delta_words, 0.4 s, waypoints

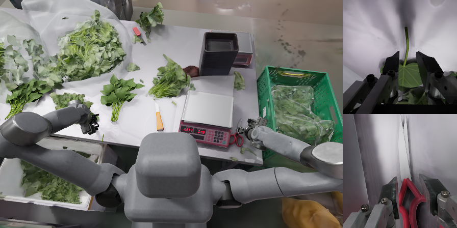R 416 1073 449, -2 89 46, 93 19 -31, 31. L -473 1075 491, -11 97 23, -91 -1 -42, 23. Camera 1095, 0 88 47, 100 0 0

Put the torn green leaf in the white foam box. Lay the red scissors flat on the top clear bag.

R left 1 down 7 away 6 tipaway 0 close 4 L down 8 away 4 tipaway 0 close 1
